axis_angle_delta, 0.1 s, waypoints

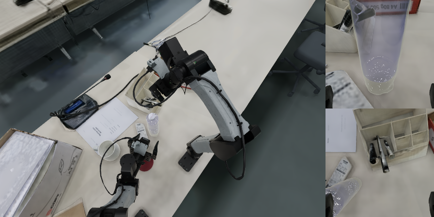R 271 -274 310, 46 1 -89, 1 -100 -1, 98. L 214 -106 91, 32 -90 -31, -94 -34 1, 98. Camera 40 -7 830, 28 -34 -90, -75 -66 1

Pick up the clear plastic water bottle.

left position: 0.3 -0.3 0.6; rotation: -0.53 -0.69 -0.49 1.3
